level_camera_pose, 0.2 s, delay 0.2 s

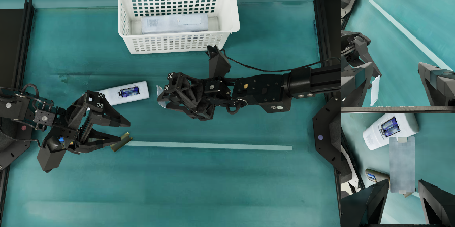R -13 725 231, -76 64 13, 60 76 -26, 27. L -117 669 139, 87 46 -17, -48 73 -49, 47. Camera 809, 0 96 26, 100 0 0
R497681308424564513560576474027 L471667285587546483452573451047

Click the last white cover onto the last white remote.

R498675304411538525533592477020 L475669300594530484466590473048
